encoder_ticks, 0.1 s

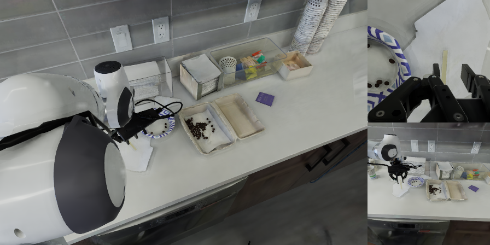R joints 33 9 -30 -132 7 140 -40, 522 23 245, -1 -1 -100, -60 80 0, 36. Camera 23 -131 998, 59 -5 -80, -9 -100 0
2419,2156,1708,551,2133,3638,1591,36

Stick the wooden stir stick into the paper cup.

2407,2200,1726,539,2187,3691,1542,28
